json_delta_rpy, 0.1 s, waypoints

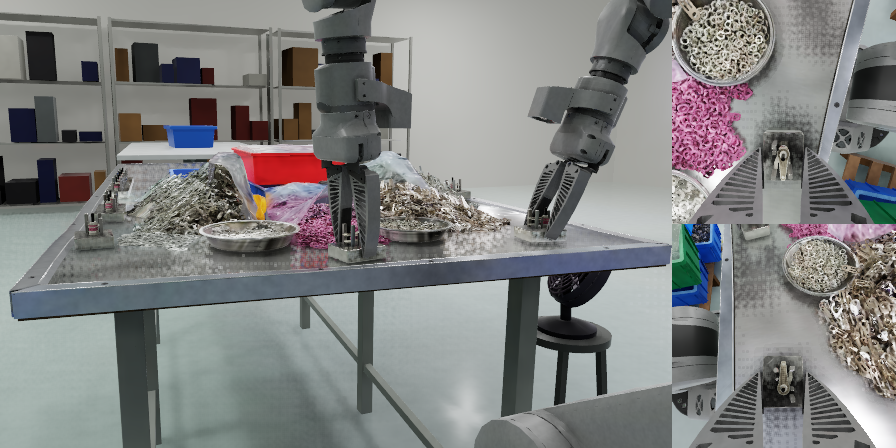R 485 -148 25, 7 37 -93, 98 -19 0, 55. L 481 177 23, 2 -8 -100, -98 -18 0, 53. Camera -236 492 187, 91 -36 -17, -37 -93 0

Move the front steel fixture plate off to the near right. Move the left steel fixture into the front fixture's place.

{"right": {"position": {"x": 2.6, "y": 1.2, "z": -0.6}, "rotation": {"roll": 0.1, "pitch": -0.3, "yaw": 0.1}, "grip": 0.51}, "left": {"position": {"x": 1.5, "y": -2.2, "z": -0.9}, "rotation": {"roll": -0.2, "pitch": 0.2, "yaw": -0.3}, "grip": 0.52}}
